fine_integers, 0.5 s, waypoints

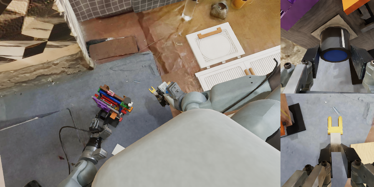R 309 -209 182, 52 14 -84, 23 -97 -2, 16. L 369 64 160, 70 -60 -38, -66 -34 -67, 43. Camera 98 18 1202, 25 -15 -96, -52 -85 0
30877,-20948,18164,-29208,-3278,-8517,1589,36894,6370,15982,-18646,17694,-17135,4262

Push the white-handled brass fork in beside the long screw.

27930,-13297,19659,-28196,-6023,-8531,0,36897,6372,15984,-18642,17692,-17134,2950
